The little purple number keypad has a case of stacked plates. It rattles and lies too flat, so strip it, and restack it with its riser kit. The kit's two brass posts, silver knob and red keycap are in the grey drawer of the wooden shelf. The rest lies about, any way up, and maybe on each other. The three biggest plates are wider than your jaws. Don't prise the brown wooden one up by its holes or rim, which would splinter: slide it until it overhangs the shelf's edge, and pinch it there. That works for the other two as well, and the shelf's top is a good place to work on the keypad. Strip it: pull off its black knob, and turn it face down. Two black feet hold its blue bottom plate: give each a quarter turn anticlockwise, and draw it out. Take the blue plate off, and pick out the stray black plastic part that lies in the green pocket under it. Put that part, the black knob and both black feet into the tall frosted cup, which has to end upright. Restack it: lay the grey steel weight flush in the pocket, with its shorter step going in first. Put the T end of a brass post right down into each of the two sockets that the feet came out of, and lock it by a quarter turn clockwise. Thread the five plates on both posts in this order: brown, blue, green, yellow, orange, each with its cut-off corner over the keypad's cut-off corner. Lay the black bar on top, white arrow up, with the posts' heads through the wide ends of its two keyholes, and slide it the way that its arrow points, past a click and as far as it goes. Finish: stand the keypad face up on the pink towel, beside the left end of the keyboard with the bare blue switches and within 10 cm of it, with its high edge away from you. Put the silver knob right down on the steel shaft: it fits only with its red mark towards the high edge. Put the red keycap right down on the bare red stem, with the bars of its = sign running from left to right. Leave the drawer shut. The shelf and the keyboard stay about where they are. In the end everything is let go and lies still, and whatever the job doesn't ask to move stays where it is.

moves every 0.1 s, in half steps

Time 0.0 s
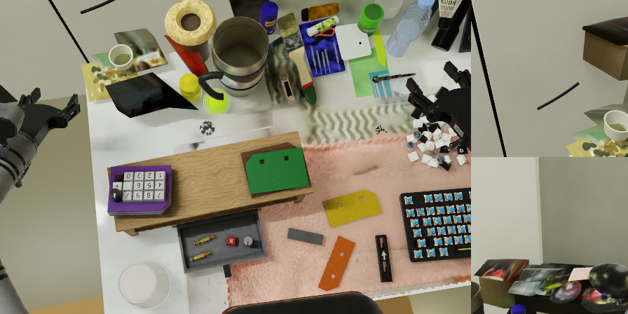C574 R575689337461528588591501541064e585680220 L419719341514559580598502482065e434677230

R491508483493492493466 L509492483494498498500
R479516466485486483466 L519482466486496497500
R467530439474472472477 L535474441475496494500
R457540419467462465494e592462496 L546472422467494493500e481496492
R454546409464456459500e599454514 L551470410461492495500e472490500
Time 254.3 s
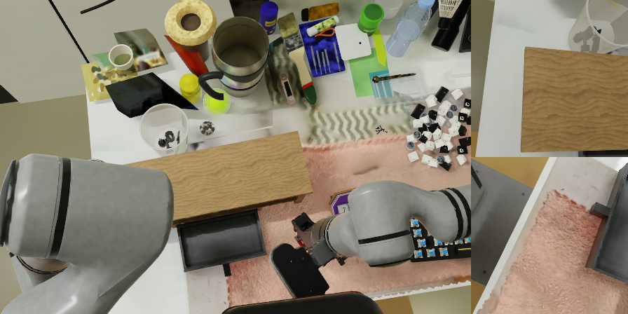C574 R530724276487599508438486577015e592645280 L466716279520596519595476521000e471589267

R607472529515428487490 L584562449490506481500
R602474540515430487490 L582562443492506481500
R600478544515430485490 L583560439492506481500
R592482551515430485490 L575556434491504483500
R587486555513432485490 L569552436493506483500e501578514
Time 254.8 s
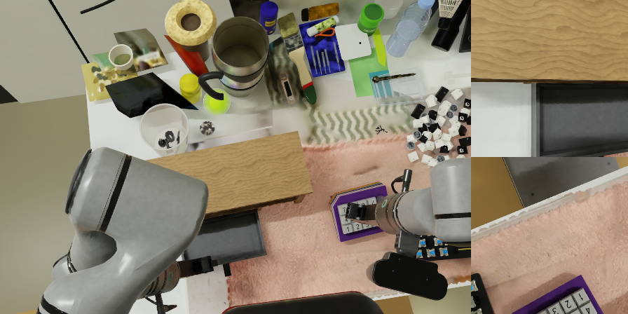C574 R553719286491599513402490515015e611626275 L487731264537592511591462517000e476608273

R571492558509440485490 L550540448495504488500e495562510
R559496557509450487490 L535526459495500492500
R538498547507464491490 L518512480
R527500538503474492490e500478500 L507504493
R510500519500486496490 L502500504
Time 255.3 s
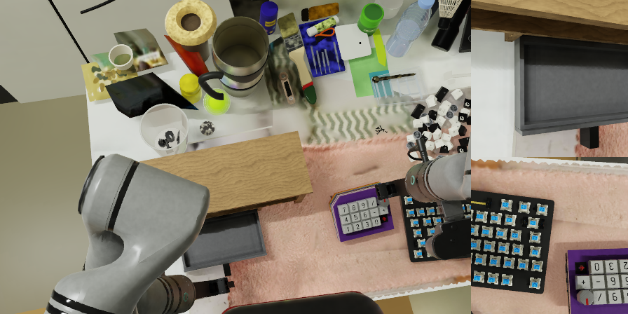C574 R565718298495599516403499477015e615616272 L493735257541591508589458517000e476616274

R501498508
hold
hold
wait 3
R503512488
R506522475
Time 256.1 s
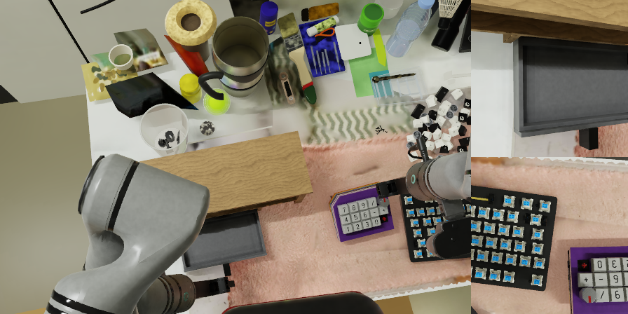C574 R565719297495599516403499476015e615617271 L493735258541591508589458517000e476616274

R509534461500500500490
R509540457
R508542451500500500490
R506542453
R505540465
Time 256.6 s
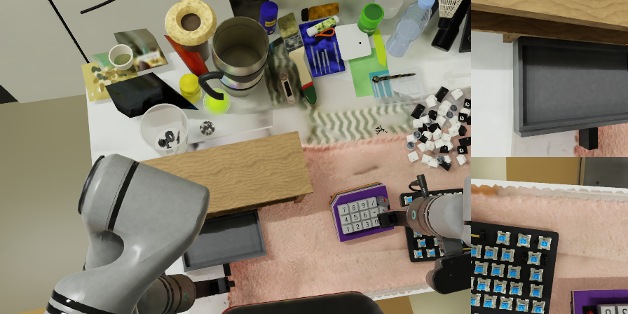C574 R567729287495598517403500476015e618625268 L493735258541591508589458517000e476616274

R504536480500500498490
R500526494
R498520502
R498516506
R498514504
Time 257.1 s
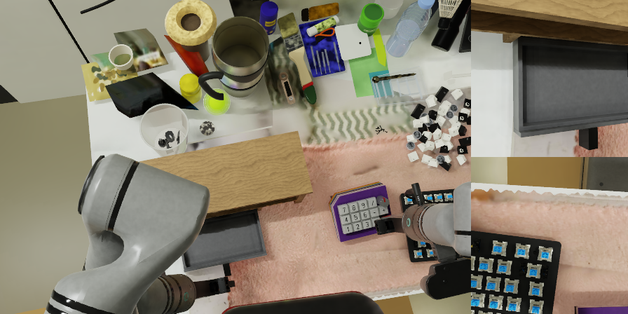C574 R568735286497598517403501477015e618630267 L493735258541591508589458517000e476616274

R496508502
R494504502
R494502502
R494500502
R496502502
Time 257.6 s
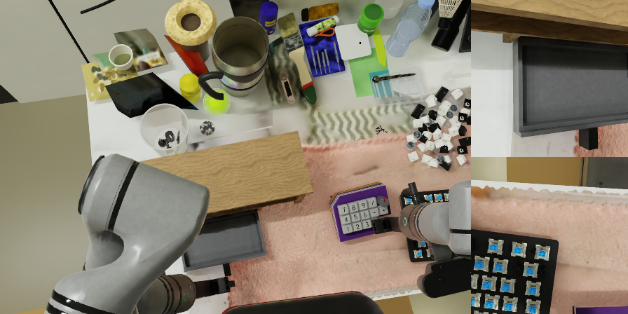C574 R567736286497599517403501477015e617632268 L493735258541591508589458517000e476616274

R498504502
R500508502
R502510500
R500506500
R500502498
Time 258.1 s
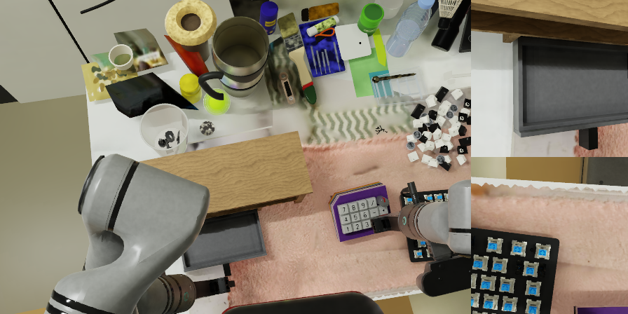C574 R567737287496598517403501477015e617632267 L493735258541591508589458517000e476616274

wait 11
R500502498500500500514
hold
R500502498
R496502496498500502496
R497490490498500502494
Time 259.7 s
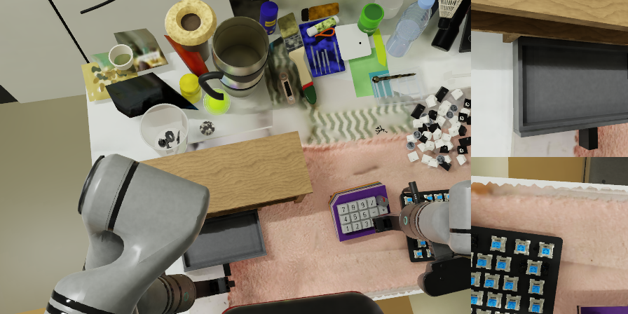C574 R568737287497598518403501476022e617632267 L493735258541591508589458517000e476616274

R499478486
R503482494
R504494502
hold
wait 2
R499484510 L508518501
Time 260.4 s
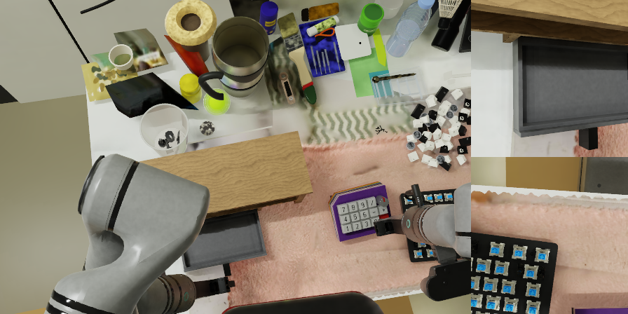C574 R567734285496599516403500476018e618629267 L493736258542591508589458517000e475617274

R497468518 L516536505
R495446533 L520550504
R495432541 L523558506e488544501
R494424547 L506536530e463516511
R496424547500502500500 L488512551
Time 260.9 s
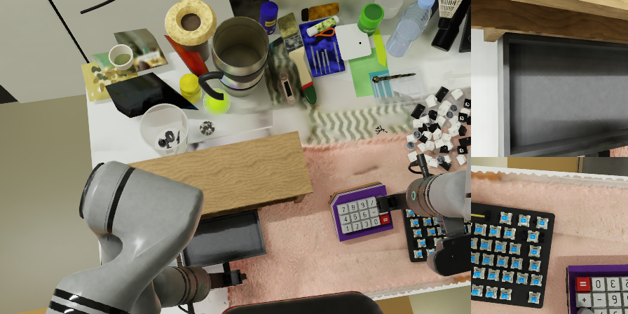C574 R565718294495599516403499476018e616617271 L498746263542591507589458517000e473623274

R497440536 L482500572
R500454528 L484498574
R501478512 L485498563
R501492508 L486498553
L491500535
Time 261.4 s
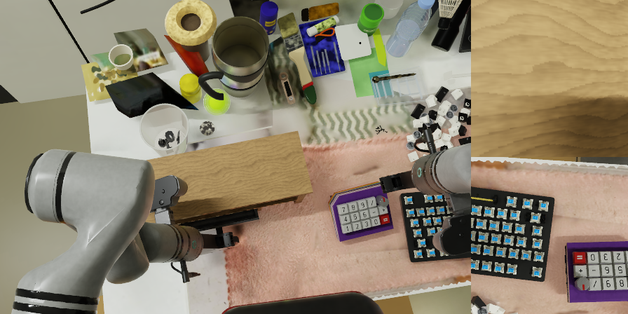C574 R564711299496599516403499477018e615610271 L495746278542591508589458517000e462619277

L494500523
L495500514
L493500517e478500502
L495500512e482502501
L497500506
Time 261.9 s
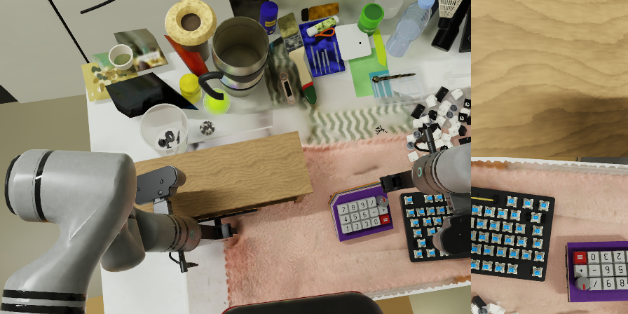C574 R565711299496599516403500477018e615610271 L494746281542591508589458517000e458618277

L496500502
L496500502
L498500502
L498500502
L496500502
L496500502
L498500502
L498500502
L496500502
L496500502
L498500502
R500500500500498502512 L499496488502500500530
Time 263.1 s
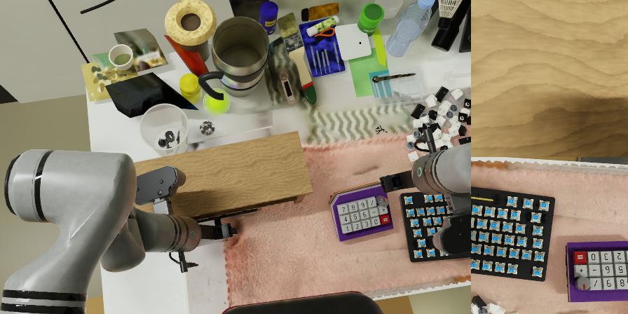C574 R565711299495599516403499476020e615610271 L494745281542590508589457517003e458617277

R500500500500498502512 L498492472502500500530
R502500500500502500508 L488472473498500500523
L479452486498500500506
L470434500
L466428499
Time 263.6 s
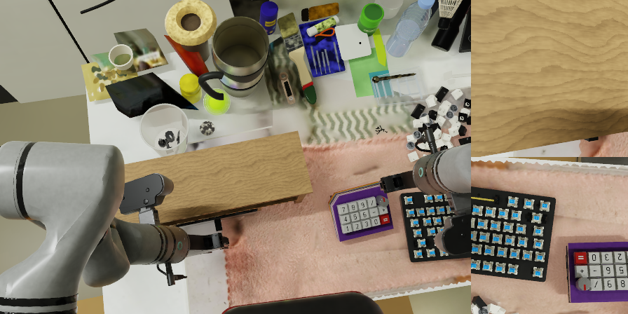C574 R565711299495599516403499477029e615610271 L490735275542590507589457517029e457609277

L472442502e459440489
L478456504e463456489
L490478501
L494494500
hold
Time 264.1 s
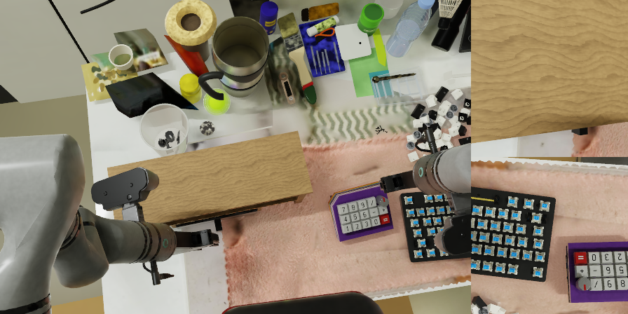C574 R565711299495599516403499477029e615610271 L486728276542590508589457517029e451601275

hold
hold
hold
hold
hold
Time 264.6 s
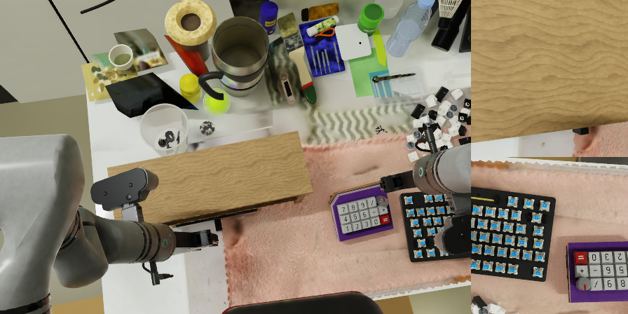C574 R565711299495599516403499477029e615610271 L486728276542590508589457517029e451601275

hold
hold
hold
hold
hold
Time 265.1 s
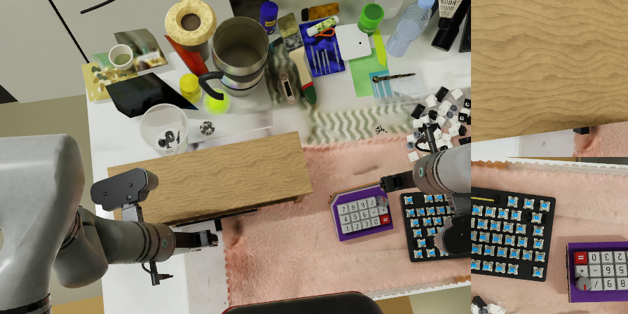C574 R565711299495599516403499477029e615610271 L486728276542590508589457517029e451601275

done
